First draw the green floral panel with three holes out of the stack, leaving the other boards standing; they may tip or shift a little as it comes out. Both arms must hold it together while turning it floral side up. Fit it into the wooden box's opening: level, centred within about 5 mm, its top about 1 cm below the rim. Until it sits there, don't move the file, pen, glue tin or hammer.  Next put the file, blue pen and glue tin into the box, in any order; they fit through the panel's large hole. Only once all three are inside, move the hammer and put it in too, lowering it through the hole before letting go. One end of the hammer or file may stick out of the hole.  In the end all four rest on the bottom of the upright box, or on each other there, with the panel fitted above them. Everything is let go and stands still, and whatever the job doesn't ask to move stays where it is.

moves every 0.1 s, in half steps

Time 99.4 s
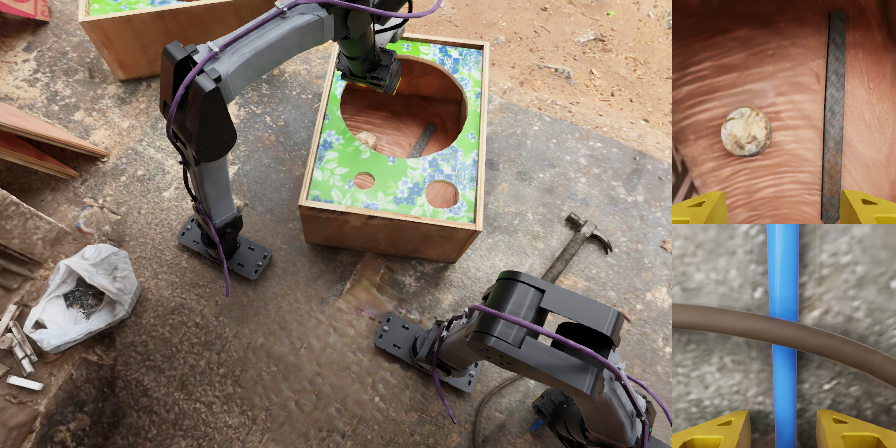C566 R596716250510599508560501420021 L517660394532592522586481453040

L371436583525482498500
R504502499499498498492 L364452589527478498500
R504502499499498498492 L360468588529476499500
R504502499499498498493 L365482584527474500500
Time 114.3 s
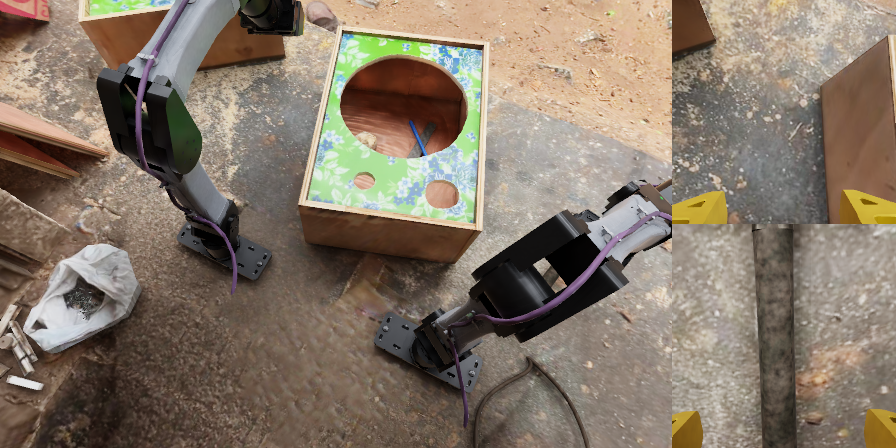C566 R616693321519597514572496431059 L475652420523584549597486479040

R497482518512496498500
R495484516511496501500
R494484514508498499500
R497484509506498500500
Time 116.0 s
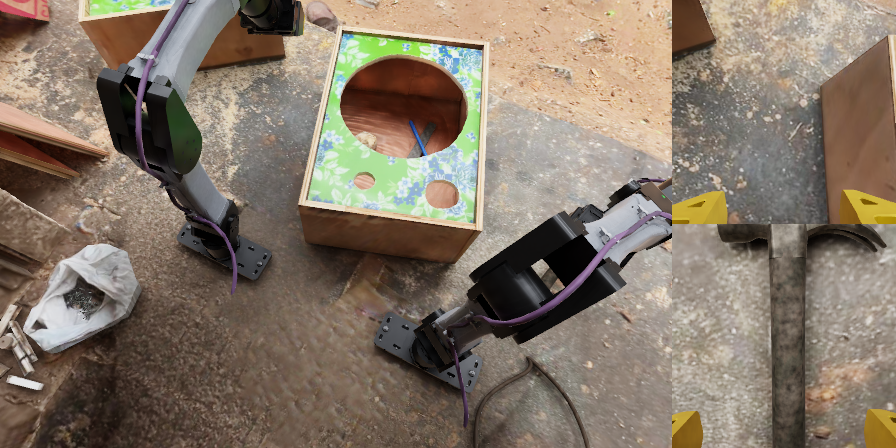C566 R617691324521596521573499432059 L475652420523584549597486479040

R534574529
R530596528
R525604526
R519604519
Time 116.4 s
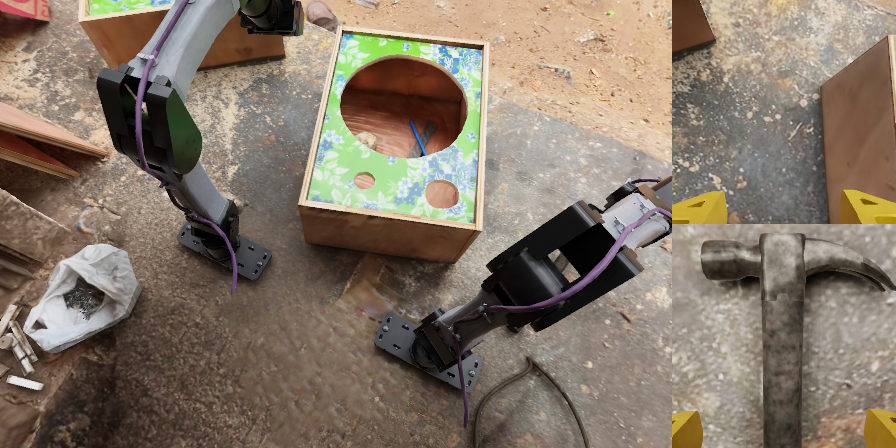C566 R622699328521595522574499433059 L475652420523584549597486479040

R516602518
R508602512497504505500
R501602508494504508500
R496584501494504508500
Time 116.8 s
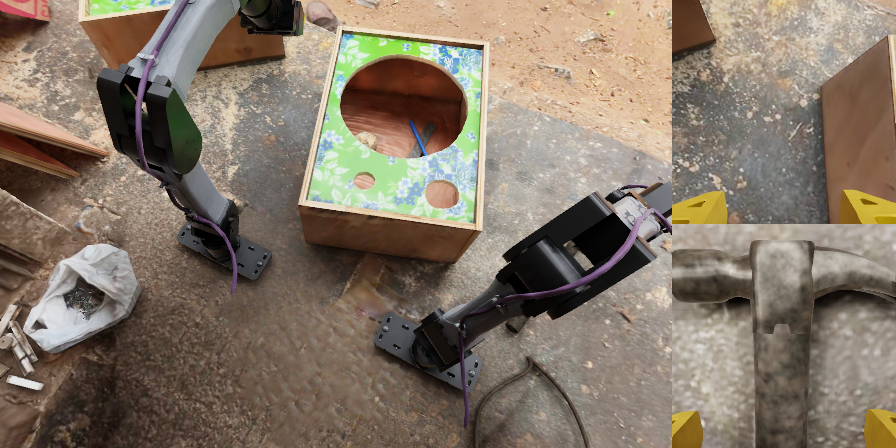C566 R624709330520596521574499433059 L475652420523584549597486479040

R493564498495504506500
R492548496497504503500
R490544495497504503500
R487544493495504506460
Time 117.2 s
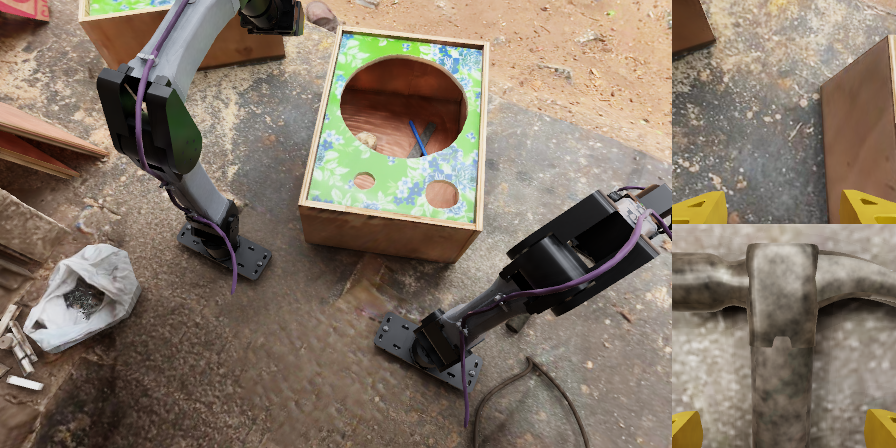C566 R624711331521595522574499433050 L475652420523584549597486479040

R487542493495504506460
R490536495495504506460
R492530494495504506476
R492530494495504506476
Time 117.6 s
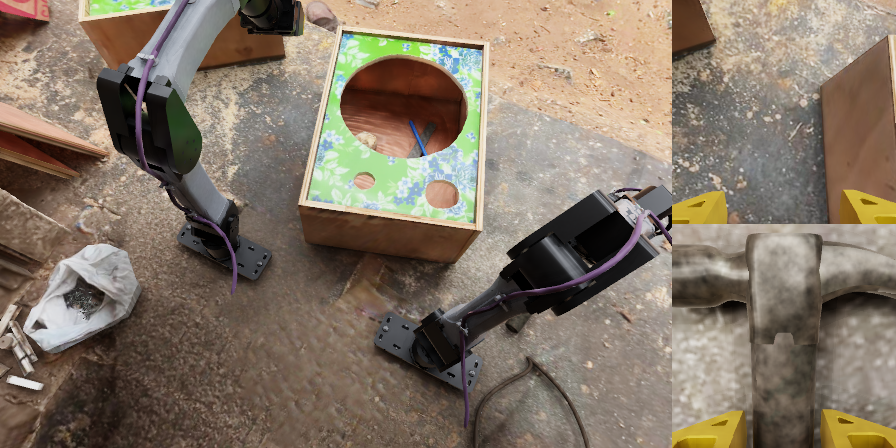C566 R624712330520596521574499433024 L475652420523584549597486479040

R492530496495504506476
R492530496495504506490
R492530494495504506490
R492530496495504506490
R491530497497504505490
R491530497497504505490
R491530497497504505490
R491528497495504506515
R490528495495504506515
R491526497495504506513
R494514494
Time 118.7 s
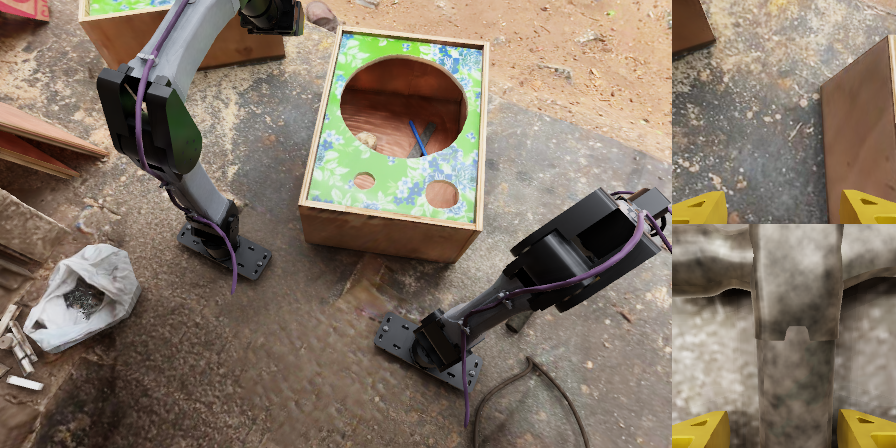C566 R622715330518596520573501432037 L475652420523584549597486479040

R503500497
R505496496
R505498496
R505498496
R503498497
R503498497
R505498496
R505498496
R503498497
R503498497
R503498497
R503498497
R505496496
R505494494
R506494494499500498462
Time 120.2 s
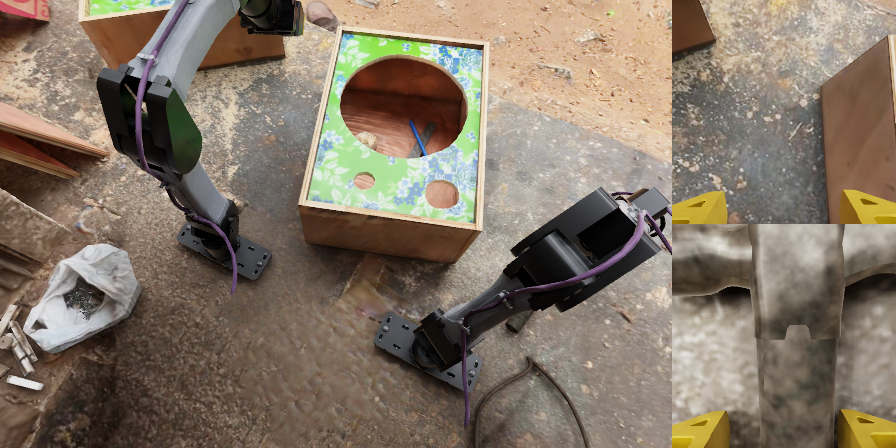C566 R623715330518596519573500432032 L475652420523584549597486479040

R506494494499500498462
R503492497502498499475
R503492497500498500475
R499494496501498502475
R494494494499498504490
R489470491497500505490
R484444490496500508490
R484414497497502505490
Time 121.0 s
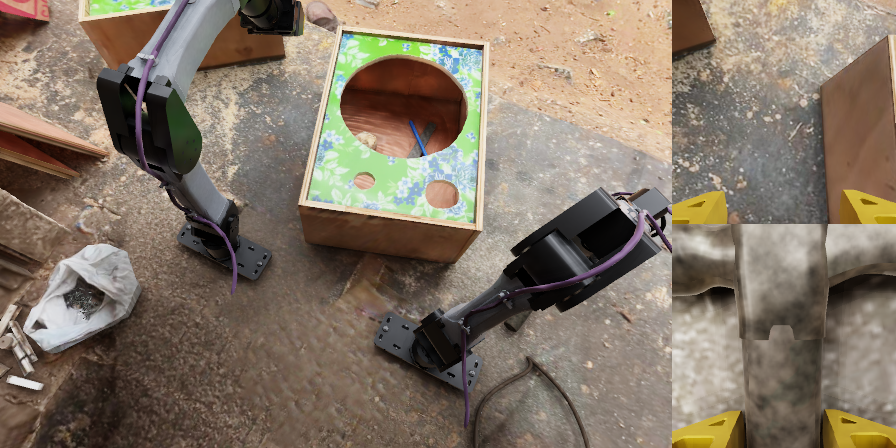C566 R622715329517597518572500431026 L475652420523584549597486479040

R484386503
R491348538508494485490
R502314573517486467490
R509282602531478452490
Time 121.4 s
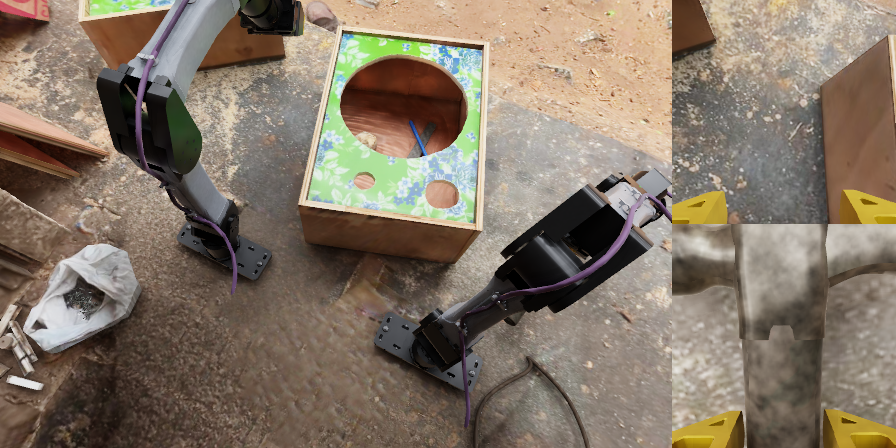C566 R616705333513598515576500435026 L475652420523584549597486479040

R510270612538474446490
R500270605540472448490
R486276597541472449490
R471278593541470451490
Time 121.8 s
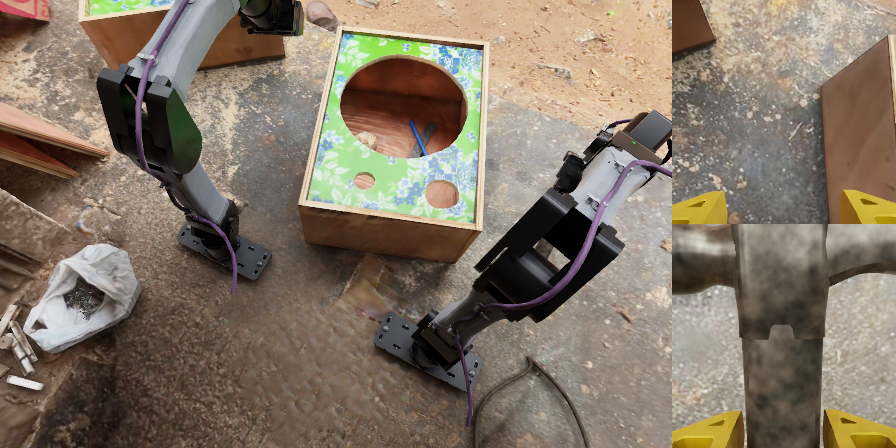C566 R613683350525592531584495446026 L475652420523584549597486479040

R462272592545468450490
R453262590551468450490
R448254588557466448490
R437248585562466451490
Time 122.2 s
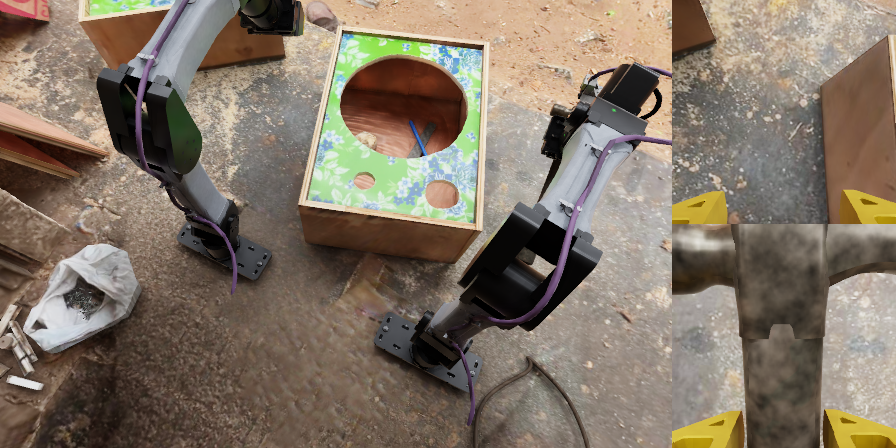C566 R603665364529584547591491460026 L475652420523584549597486479040

R427246582567466452490
R416244579570464457490
R406242576575462459490
R398238576583462465490
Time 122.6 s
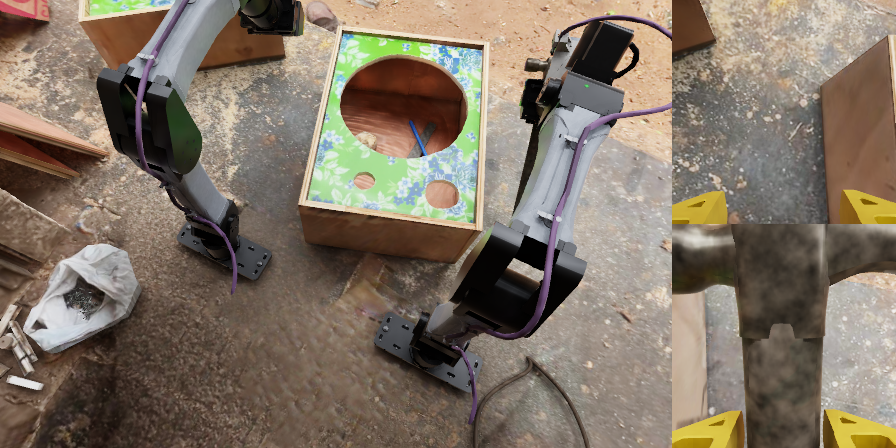C566 R588650375525574563596488476026 L475652420523584549597486479040

R387234575589460470490
R375232575593458477490
R367228571598458484490
R358234568601458493490
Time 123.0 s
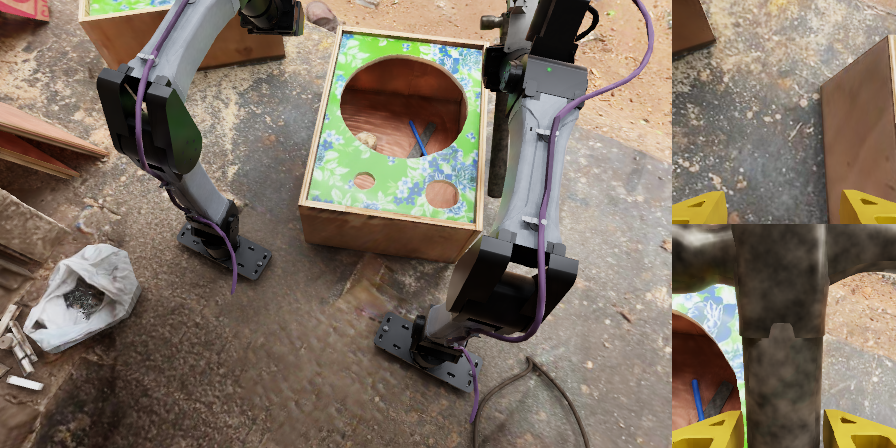C566 R568638387511562578599488495026 L475652420523584549597486479040

R353242565601458502490
R343260568597458515490
R322264579600454531490
R330300579591456534490
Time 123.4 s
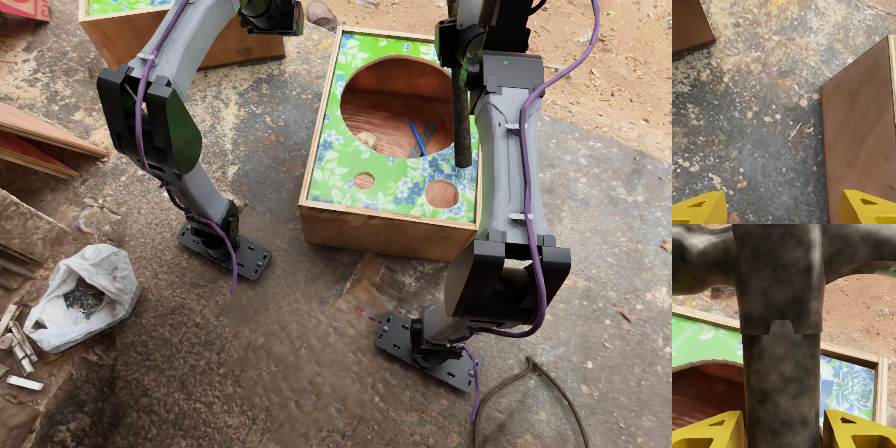C566 R544630397492548587599494513026 L475652420523584549597486479040

R369346571576464522490
R427392554562480510490
R464426545552492500490
R481452531542498493490
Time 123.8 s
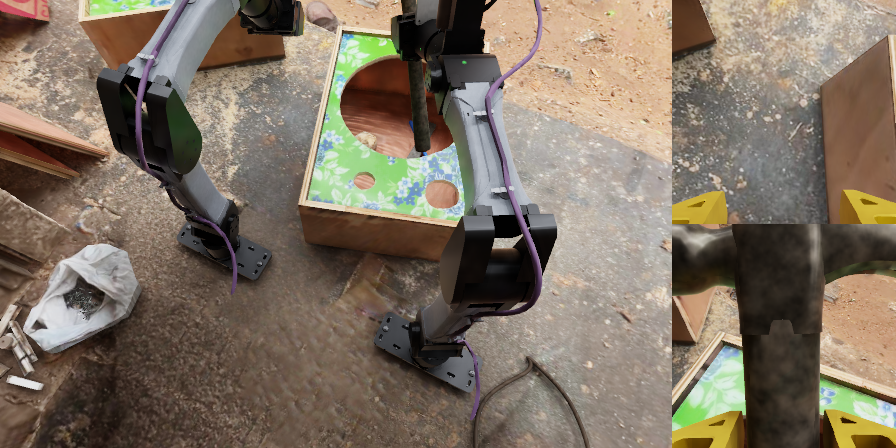C566 R530636405479543588597500523026 L475652420523584549597486479040

R489462524537500490490
R490462514534500487490
R497460509531500486490
R504458505529502485490
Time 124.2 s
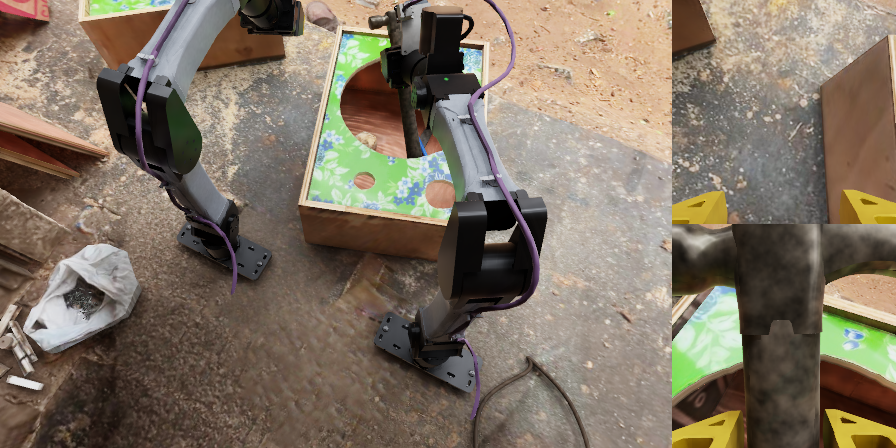C566 R528654403480554582597500524026 L475652420523584549597486479040

R506460505527502485490
R506468498522502485490
R507474496519502486490
R510476493513502488490
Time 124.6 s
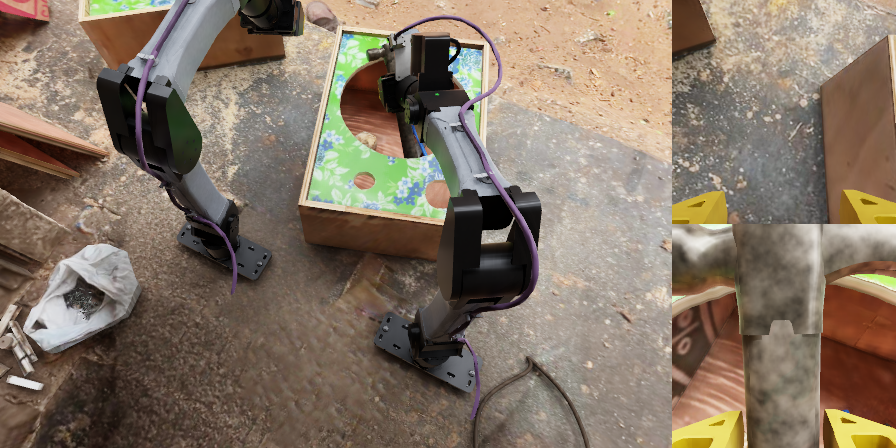C566 R528666399484563576597497523026 L475652420523584549597486479040

R512480490509502489490
R513486489505502488490
R515496489499500490490
R515502493495500491490
